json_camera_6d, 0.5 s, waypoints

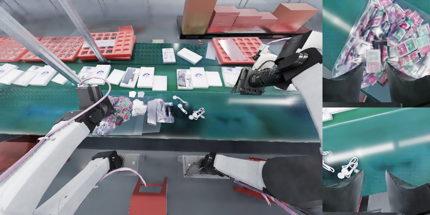R 374 -81 442, 14 -12 98, 97 21 -12, 42. L -311 20 516, -42 -18 89, 86 -41 32, 44. Camera 571, 0 -45 -90
{"right": {"position": [0.374, -0.081, 0.442], "rotation": [0.193, -0.971, -0.142, 0.971, 0.210, -0.117], "gripper": 0.042}, "left": {"position": [-0.311, 0.020, 0.516], "rotation": [-0.306, -0.895, -0.326, 0.855, -0.409, 0.319], "gripper": 0.044}}

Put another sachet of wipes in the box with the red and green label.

{"right": {"position": [0.375, -0.079, 0.448], "rotation": [0.197, -0.973, -0.124, 0.972, 0.211, -0.109], "gripper": 0.042}, "left": {"position": [-0.313, 0.020, 0.515], "rotation": [-0.306, -0.891, -0.334, 0.852, -0.413, 0.322], "gripper": 0.044}}
